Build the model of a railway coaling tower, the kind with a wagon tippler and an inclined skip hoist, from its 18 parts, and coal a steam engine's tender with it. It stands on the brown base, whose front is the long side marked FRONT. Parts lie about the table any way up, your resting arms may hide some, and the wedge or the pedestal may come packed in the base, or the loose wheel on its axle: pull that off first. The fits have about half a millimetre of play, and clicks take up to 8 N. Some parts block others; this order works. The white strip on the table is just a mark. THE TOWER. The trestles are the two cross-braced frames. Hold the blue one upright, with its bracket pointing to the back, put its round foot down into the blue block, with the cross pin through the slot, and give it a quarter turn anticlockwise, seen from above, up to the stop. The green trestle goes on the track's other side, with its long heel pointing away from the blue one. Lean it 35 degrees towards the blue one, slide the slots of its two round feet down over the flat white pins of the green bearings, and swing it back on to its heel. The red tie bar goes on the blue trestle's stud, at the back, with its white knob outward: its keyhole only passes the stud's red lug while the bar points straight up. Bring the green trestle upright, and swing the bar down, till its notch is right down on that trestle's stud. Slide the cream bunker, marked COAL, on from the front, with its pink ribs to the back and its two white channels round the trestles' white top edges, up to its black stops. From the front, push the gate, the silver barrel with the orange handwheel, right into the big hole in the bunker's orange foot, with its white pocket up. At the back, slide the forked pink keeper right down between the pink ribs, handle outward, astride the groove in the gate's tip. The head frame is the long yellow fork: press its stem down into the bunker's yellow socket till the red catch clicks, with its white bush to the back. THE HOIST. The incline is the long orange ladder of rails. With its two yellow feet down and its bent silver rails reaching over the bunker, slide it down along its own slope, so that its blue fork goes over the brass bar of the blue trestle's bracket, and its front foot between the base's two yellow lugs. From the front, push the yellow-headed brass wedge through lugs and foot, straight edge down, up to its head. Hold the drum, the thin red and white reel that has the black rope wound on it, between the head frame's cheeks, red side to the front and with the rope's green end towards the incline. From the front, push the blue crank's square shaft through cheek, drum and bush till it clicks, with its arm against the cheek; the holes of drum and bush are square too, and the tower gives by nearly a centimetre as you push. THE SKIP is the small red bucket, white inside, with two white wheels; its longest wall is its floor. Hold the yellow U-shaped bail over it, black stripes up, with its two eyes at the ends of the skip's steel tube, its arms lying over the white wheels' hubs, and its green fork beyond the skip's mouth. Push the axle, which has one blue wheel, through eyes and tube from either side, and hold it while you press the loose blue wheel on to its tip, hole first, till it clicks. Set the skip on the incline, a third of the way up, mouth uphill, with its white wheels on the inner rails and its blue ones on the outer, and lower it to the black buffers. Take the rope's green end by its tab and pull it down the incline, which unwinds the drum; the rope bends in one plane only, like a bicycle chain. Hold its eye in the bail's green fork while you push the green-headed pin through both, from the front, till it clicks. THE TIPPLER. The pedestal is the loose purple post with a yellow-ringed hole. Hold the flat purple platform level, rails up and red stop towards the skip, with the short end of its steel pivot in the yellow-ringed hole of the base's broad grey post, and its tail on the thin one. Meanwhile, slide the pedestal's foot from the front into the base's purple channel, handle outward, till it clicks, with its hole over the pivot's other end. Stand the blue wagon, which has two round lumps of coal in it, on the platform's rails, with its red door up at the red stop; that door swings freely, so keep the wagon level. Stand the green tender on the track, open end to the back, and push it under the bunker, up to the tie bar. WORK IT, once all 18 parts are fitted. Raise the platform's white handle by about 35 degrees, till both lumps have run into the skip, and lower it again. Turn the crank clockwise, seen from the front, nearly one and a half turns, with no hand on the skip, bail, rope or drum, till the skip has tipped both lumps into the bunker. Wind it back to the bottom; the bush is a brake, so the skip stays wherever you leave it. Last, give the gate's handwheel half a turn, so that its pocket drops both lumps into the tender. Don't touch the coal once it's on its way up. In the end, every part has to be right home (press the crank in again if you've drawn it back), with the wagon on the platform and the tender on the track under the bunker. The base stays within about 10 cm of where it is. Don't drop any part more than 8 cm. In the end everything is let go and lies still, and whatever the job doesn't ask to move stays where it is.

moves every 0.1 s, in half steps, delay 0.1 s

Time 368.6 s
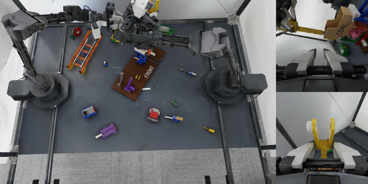C573 R511665391555529578581502442038 L483689397599506488492598481019

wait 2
R500504500
R500506500500502500490
R498506499
R498506499
R498510499
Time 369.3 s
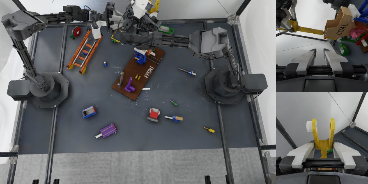C573 R511665391555528578581503442038 L483689397599506488492598481019

R498512499
R498514499
R497514501
R496516500
